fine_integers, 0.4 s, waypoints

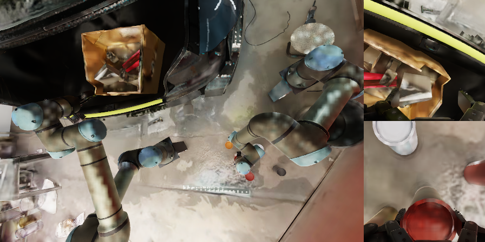R -307 64 153, 0 -1 -100, -91 42 0, 71. L 379 542 860, 47 2 -88, -2 100 2, 87. Camera -86 63 1444, 21 19 -96, -47 -84 -27
-30666,6442,15279,16909,-26404,72,7054,37858,54206,86049,-170,26468,292,8746

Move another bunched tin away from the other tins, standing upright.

-32891,13629,18555,19541,-24531,45,3066,37859,54206,86053,-170,26468,292,8751
